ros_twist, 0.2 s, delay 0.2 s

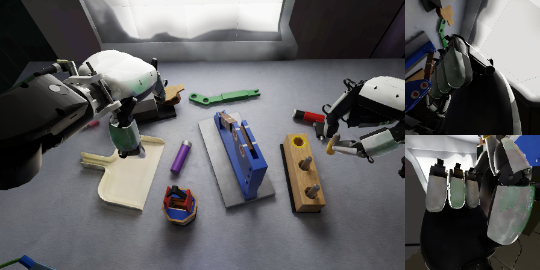R 404 -196 124, -20 90 -38, -96 -26 -10, 10, tips 47 89 66, 47 53 70, 23 73 8, 36 71 -7, 49 71 -22. L 441 142 149, 2 -43 -90, 95 -28 15, 95, tips 20 -133 77, 22 -11 83, 18 -73 13, 35 -70 1, 50 -70 -13. Camera 166 30 500, 57 2 -82, -2 -100 -4

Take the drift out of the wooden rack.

right_twist: {linear: {x: -0.030, y: -0.032, z: -0.031}, angular: {x: -0.38, y: -0.18, z: 0.12}}
right_gripper: {position: 0.000}
right_thumb: {thumb_x: 0.000, thumb_y: 0.000, thumb_z: 0.000}
right_index: {index_x: 0.000, index_y: 0.000, index_z: 0.000}
right_middle: {middle_x: 0.000, middle_y: 0.000, middle_z: 0.000}
right_ring: {ring_x: 0.000, ring_y: 0.000, ring_z: 0.000}
right_little: {little_x: 0.000, little_y: 0.000, little_z: 0.000}
left_twist: {linear: {x: 0.000, y: 0.000, z: 0.000}, angular: {x: 0.00, y: 0.00, z: 0.00}}
left_gripper: {position: 0.095}
left_thumb: {thumb_x: 0.000, thumb_y: 0.000, thumb_z: 0.000}
left_index: {index_x: 0.000, index_y: 0.000, index_z: 0.000}
left_middle: {middle_x: 0.000, middle_y: 0.000, middle_z: 0.000}
left_ring: {ring_x: 0.000, ring_y: 0.000, ring_z: 0.000}
left_little: {little_x: 0.000, little_y: 0.000, little_z: 0.000}
